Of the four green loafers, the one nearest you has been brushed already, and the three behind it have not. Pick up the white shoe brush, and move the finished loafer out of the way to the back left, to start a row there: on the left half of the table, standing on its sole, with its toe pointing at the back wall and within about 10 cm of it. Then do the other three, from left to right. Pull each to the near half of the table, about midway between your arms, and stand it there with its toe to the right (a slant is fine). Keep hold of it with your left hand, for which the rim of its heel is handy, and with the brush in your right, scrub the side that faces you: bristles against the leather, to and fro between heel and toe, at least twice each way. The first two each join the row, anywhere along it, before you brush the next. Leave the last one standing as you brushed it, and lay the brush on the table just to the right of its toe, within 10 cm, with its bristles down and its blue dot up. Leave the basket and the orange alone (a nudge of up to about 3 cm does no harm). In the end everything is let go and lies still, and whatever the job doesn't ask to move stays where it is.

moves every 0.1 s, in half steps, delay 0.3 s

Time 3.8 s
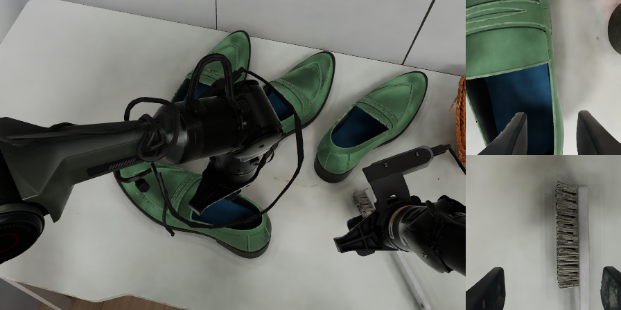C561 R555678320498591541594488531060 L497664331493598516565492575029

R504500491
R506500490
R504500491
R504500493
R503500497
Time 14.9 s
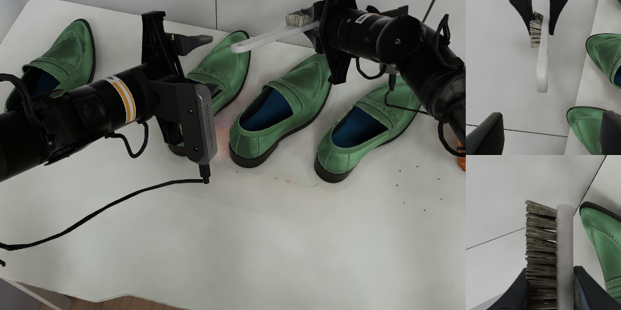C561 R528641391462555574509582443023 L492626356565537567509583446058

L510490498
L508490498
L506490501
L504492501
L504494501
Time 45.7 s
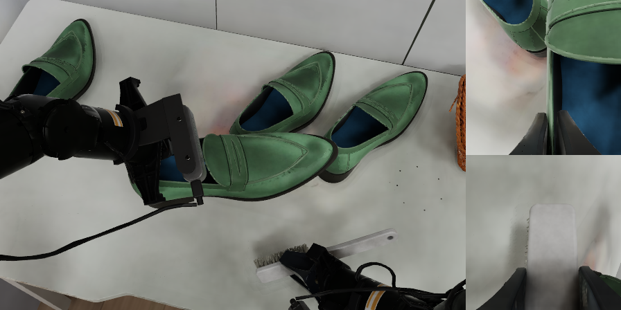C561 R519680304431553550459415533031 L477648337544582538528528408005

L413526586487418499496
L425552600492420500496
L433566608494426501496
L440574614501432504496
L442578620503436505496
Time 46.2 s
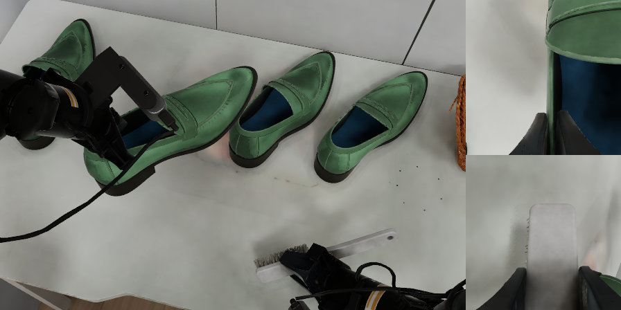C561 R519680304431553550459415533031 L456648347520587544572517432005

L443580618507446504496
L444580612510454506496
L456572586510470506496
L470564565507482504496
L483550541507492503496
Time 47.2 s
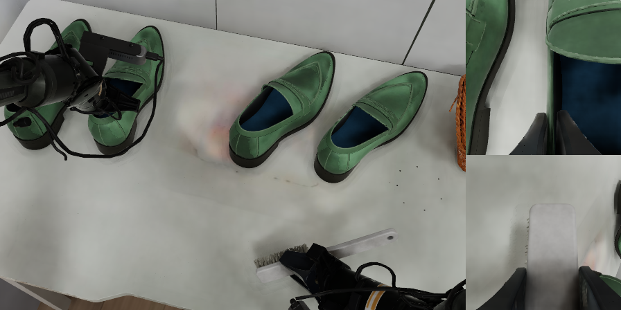C561 R519680304431553550459415533031 L437677376486588545597522487005

L498512500499506502523
L500512498499506502523
L500512498499506502515
L495514495497504505500
L494514491497502505500
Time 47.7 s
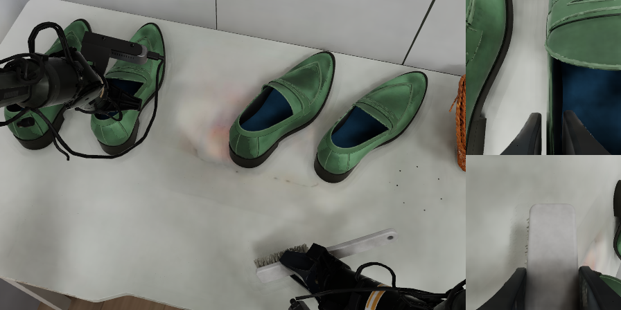C561 R519680304431553550459415533031 L438678378487587547597521488019

L494516491495502503500
L496516491
L498514490
L498510492
L499506494
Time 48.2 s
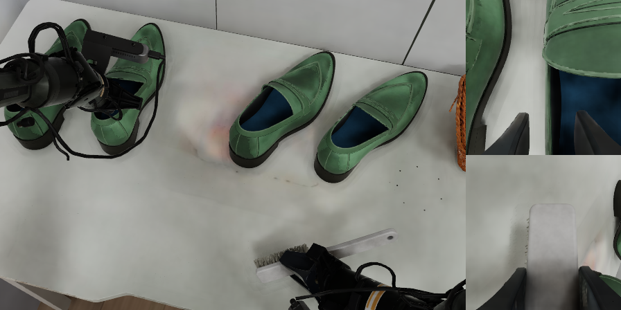C561 R519680304431553550459415533031 L438678379487587548596522486027

L499504496
L499504496
L498502499
hold
hold
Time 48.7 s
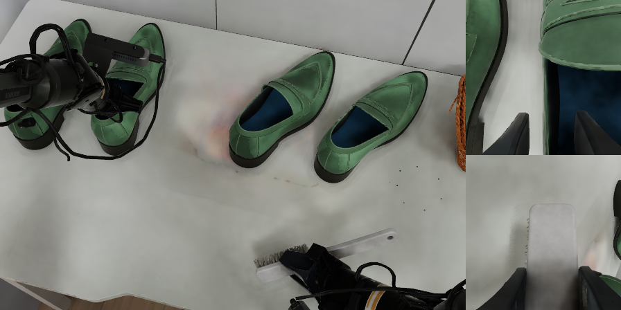C561 R519680304431553550459415533031 L438679378487587547596522485027

hold
hold
L499484494
L500466490
L505436485502500501500
L510408483504502501500
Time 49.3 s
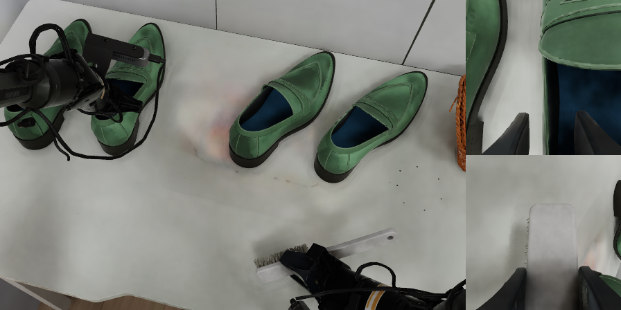C561 R519680304431553550459415533031 L438679378487587547596522485027

L547410489506508499500
L579420496507514496500
L626434502505520495500
L656440501504524493500
L677452492503526495500
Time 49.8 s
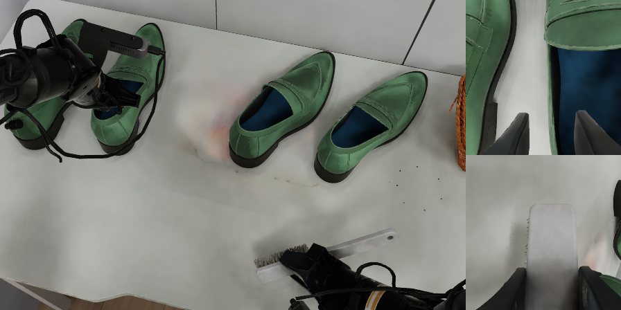C561 R519680304431553550459415533031 L441669374487588546596523483027

L681468483501526498500
L680482472502526501500
L677488467502526501500
L658498465505526503500
L639506470507524504500
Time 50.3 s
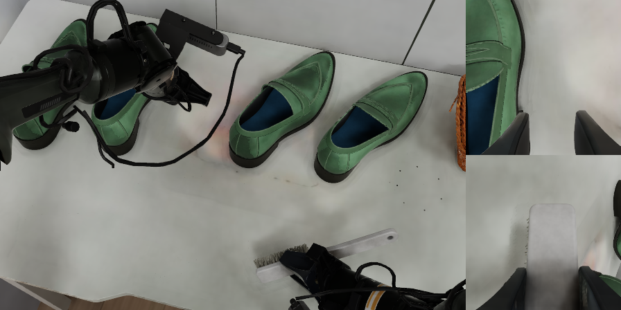C561 R519680304431553550459415533031 L474661372497588548591522466027

L593512485507516504500
L558514501507510503500
L527504508506504501500
L513492511506502499500
L511484510507500496500
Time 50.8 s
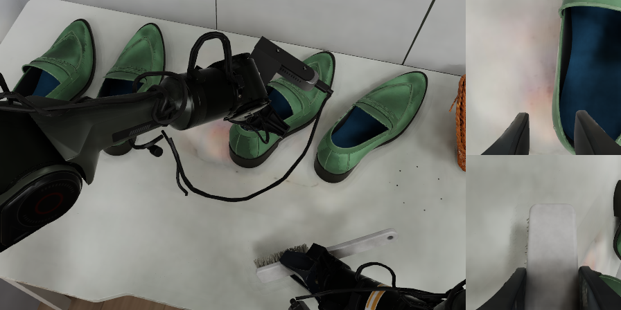C561 R519680304431553550459415533031 L502665365503588548583525450027

L512480509507500496500
L512480509507502496500
L512482507505502497500
L510486506
L507488504
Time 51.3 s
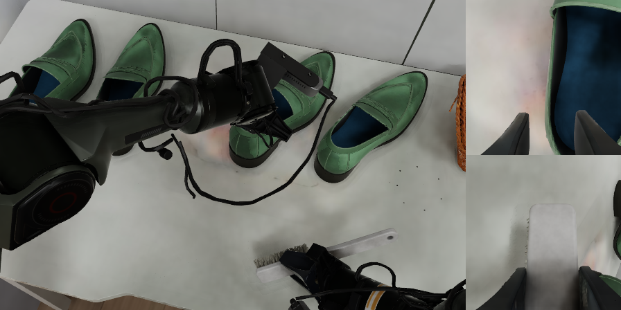C561 R519680304431553550459415533031 L503667365501587549582527450027

L505492503
L502494501
L502496500
hold
L503514512
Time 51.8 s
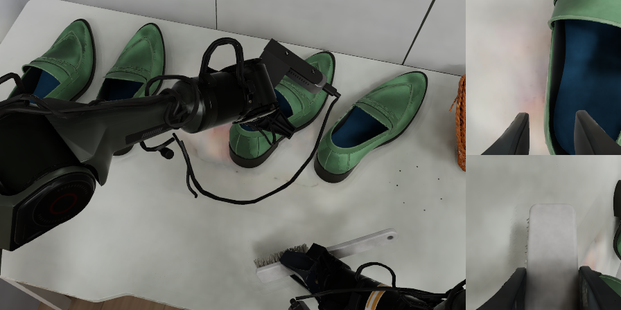C561 R519680304431553550459415533031 L504666366502587550582527450027

L501530522
L501558539
L499580548
L495572542
L495556532
L498530519
L500514510
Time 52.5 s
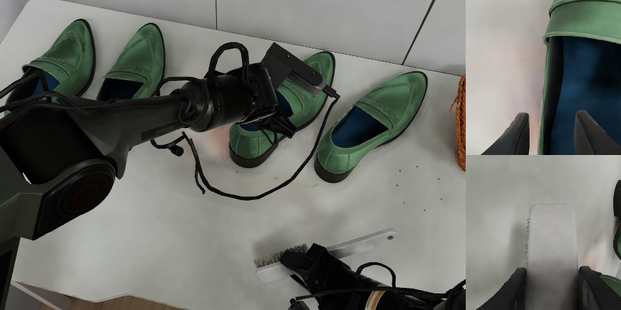C561 R519680304431553550459415533031 L506674371503586550582526449027

L499508504500500498473
L497508503498500500473
L495508503498500500488
L494508501
L494508501
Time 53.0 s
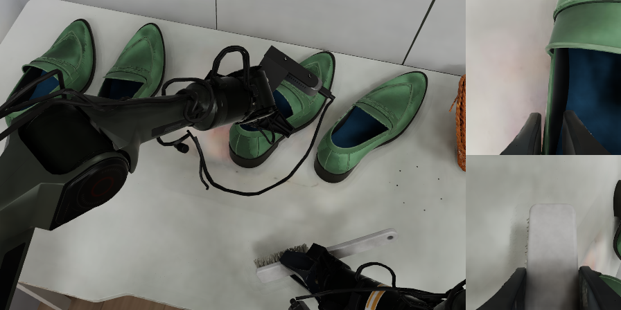C561 R519680304431553550459415533031 L506678374503586551582526449009

L498508500
L498488500
L498466500
L498448500
L496432501
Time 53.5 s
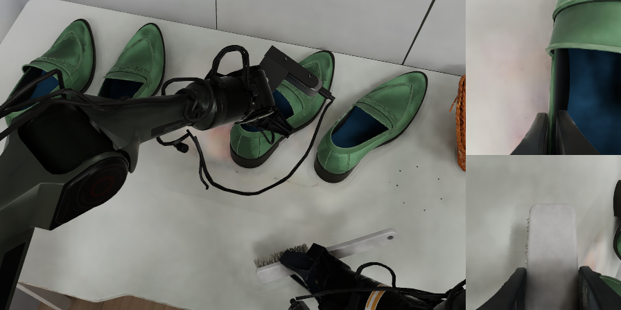C561 R519680304431553550459415533031 L506678374504586550581527448004

L497438503
L501442506505500497497
L509446510509500494497
L511448512508500492497
L511448512508500492497
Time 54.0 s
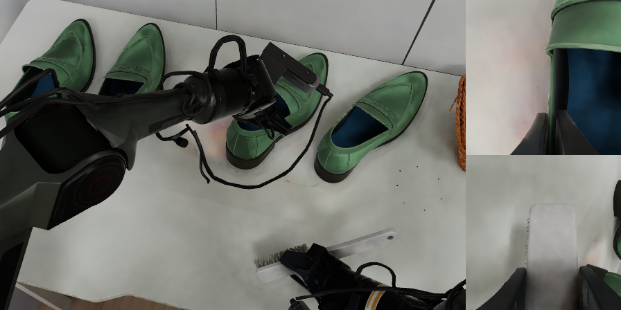C561 R519680304431553550459415533031 L504676373500589546581527448004

L511448512508502492497
L511456512509502494497
L508472508505502497497
L505490503
hold
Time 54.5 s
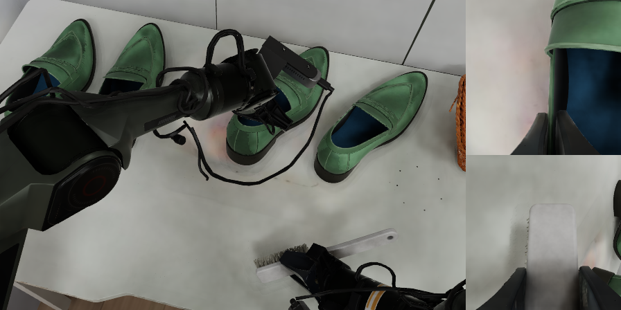C561 R519680304431553550459415533031 L504672374502588548582526449004

hold
hold
hold
hold
L495490495498504500497
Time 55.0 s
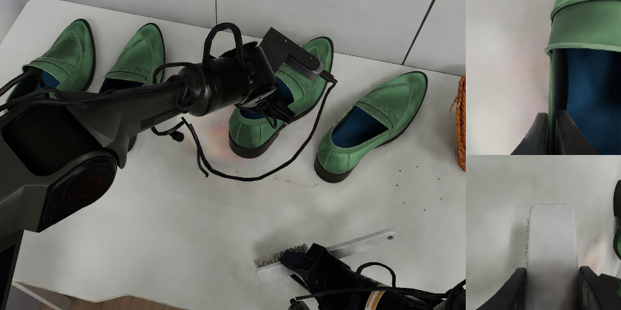C561 R519680304431553550459415533031 L505670375503587549582526449004

L488480491496508499497
L457462473490518502497
L429452459484526504497
L401448443481536508497
L382450433480542511497
L381460423484548510497
L386468418486552509497
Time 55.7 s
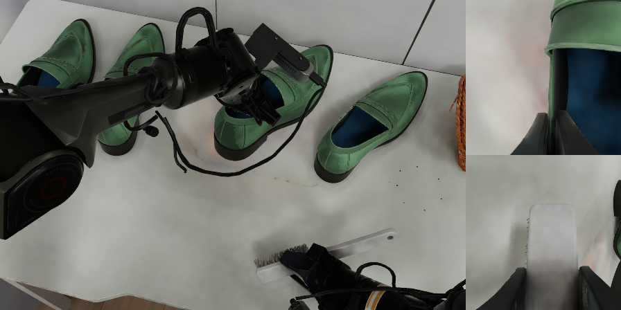C561 R519680304431553550459415533031 L498663370507590544574524438004

L413480418491556506497
L436490418497560503497
L476508423501560496497
L507524433504560489497
L557548446504556483497
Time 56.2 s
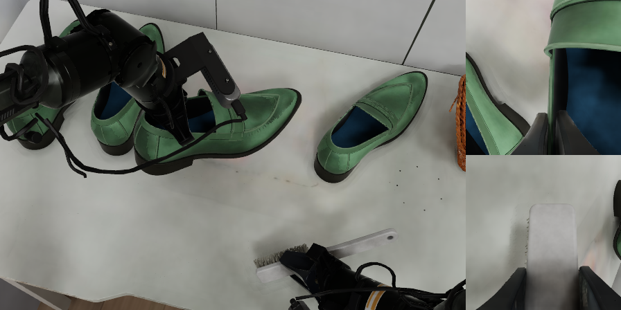C561 R519680304431553550459415533031 L475652355514594532546523414004

L592564454505552478497
L610576468503540477497
L613586476499530478497
L587582486496518484497
L561576490495508489497
